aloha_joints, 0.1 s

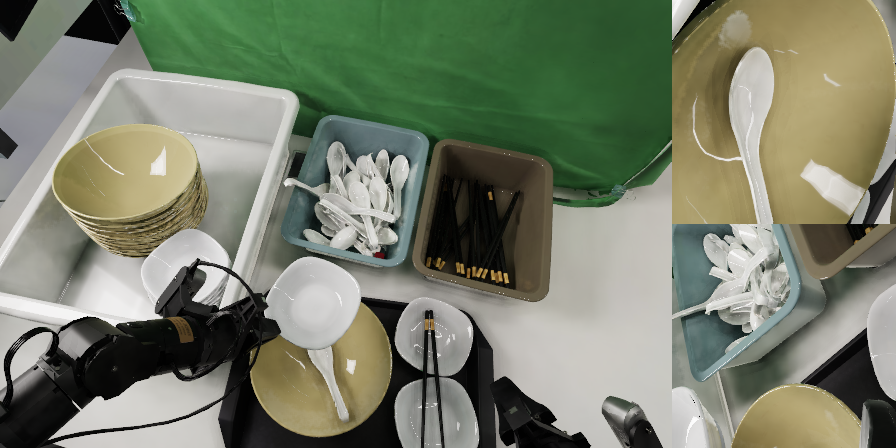R joints 29 48 -41 -7 33 76, 250 -178 255, 73 35 -59, -26 -65 -71, 31. L joints -21 66 -49 -25 40 -58, 267 126 199, 45 -48 -75, 55 -52 66, 3. Camera 143 -7 774, 46 13 -88, 25 -97 -1
[-0.371, 1.157, -0.847, -0.439, 0.706, -1.009, 0.03, 0.498, 0.835, -0.722, -0.130, 0.573, 1.318, 0.31]

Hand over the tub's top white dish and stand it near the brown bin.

[-0.605, 1.290, -0.985, -0.250, 0.647, -1.283, 0.00, 0.734, 0.986, -0.848, -0.155, 0.633, 1.687, 0.30]
